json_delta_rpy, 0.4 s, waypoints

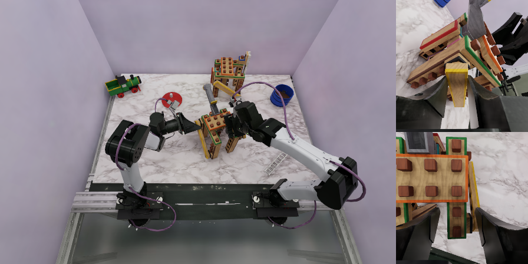R 281 -115 179, 65 24 -72, 36 -93 1, 65. L 315 49 138, 35 -94 0, -56 -22 80, 31. Camera -161 69 939, 48 -3 -87, -1 -100 2

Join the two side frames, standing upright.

{"right": {"position": {"x": -26.1, "y": 4.9, "z": 53.3}, "rotation": {"roll": -6.7, "pitch": 9.6, "yaw": 7.4}, "grip": 0.46}, "left": {"position": {"x": 0.3, "y": -0.1, "z": -0.1}, "rotation": {"roll": 0.1, "pitch": 0.0, "yaw": 0.1}, "grip": 0.00}}
